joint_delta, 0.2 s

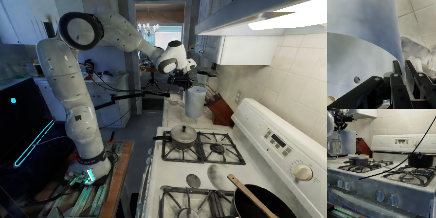R joints 28 -4 7 -125 22 151 -42, 517 385 276, 30 44 -85, -87 50 -5, 7. Camera 348 -495 582, 1 89 -46, 100 -1 0

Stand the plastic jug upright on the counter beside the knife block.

R519585508521566550381493
